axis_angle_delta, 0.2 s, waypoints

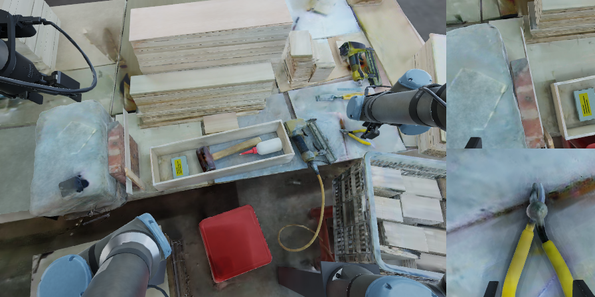R 589 -537 66, 0 0 -100, 96 -29 0, 58. L 387 418 500, 26 2 -96, 10 -99 0, 87. Camera 72 4 938, 42 5 -90, 6 -100 -3

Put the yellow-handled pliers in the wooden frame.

right position: 0.4 0.4 -0.1; rotation: -0.01 0.40 0.92 1.0; gripper: 5.8
left position: 0.0 0.0 0.1; rotation: 0.41 0.22 0.89 0.2; gripper: 8.8
